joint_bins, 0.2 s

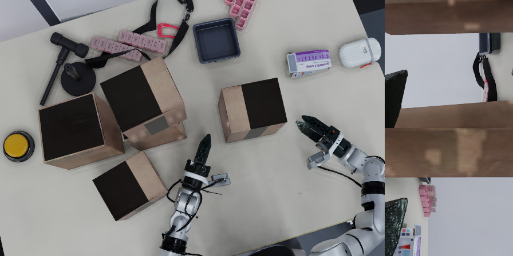R joints -12 -51 -1 34 -58 -55 -29, 323 -235 109, 82 57 -1, 1 0 100, 82. L joints -24 27 -32 0 61 -3 2, 357 12 113, 79 -62 0, 0 0 -100, 82. Camera 200 105 1547, 14 -5 -99, -33 -94 0

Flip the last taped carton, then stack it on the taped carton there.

127 128 129 130 126 128 126 255 128 128 128 129 128 127 129 255
